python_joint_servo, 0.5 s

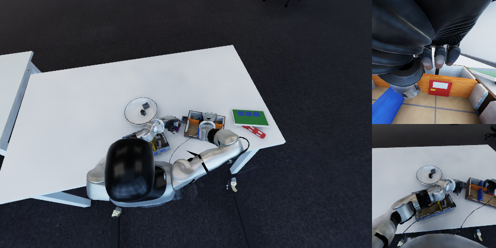R joints -89 -87 126 -24 33 44 -23, 304 -281 39, 11 -1 -99, -94 31 -11, 28, tips -12 -76 134, -12 -117 132, 0 -81 80, 14 -82 76, 29 -85 72. L joints -49 3 -57 18 20 27 -24, 298 -135 22, -27 -42 -87, 85 -53 -1, 27, tips -7 73 134, -10 112 132, 0 80 80, 14 84 74, 31 84 74. Camera -142 -125 831, 50 -6 -87, -14 -99 0
right.servo_j([-1.561, -1.521, 2.194, -0.411, 0.567, 0.767, -0.405])
right.gripper.move(0.028)
right.move_thumb(-0.012, -0.076, 0.134)
right.move_index(-0.012, -0.117, 0.132)
right.move_middle(0.000, -0.081, 0.080)
right.move_ring(0.014, -0.082, 0.076)
right.move_little(0.029, -0.085, 0.072)
left.servo_j([-0.861, 0.044, -1.001, 0.317, 0.348, 0.469, -0.424])
left.gripper.move(0.027)
left.move_thumb(-0.007, 0.073, 0.134)
left.move_index(-0.010, 0.112, 0.132)
left.move_middle(0.000, 0.080, 0.080)
left.move_ring(0.014, 0.084, 0.074)
left.move_little(0.031, 0.084, 0.074)

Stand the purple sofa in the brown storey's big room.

right.gripper.move(0.031)
right.move_thumb(-0.012, -0.077, 0.133)
left.servo_j([-0.937, 0.168, -0.903, 0.084, 0.340, 0.646, -0.566])
left.gripper.move(0.032)
left.move_thumb(-0.006, 0.073, 0.134)
left.move_middle(0.000, 0.080, 0.079)
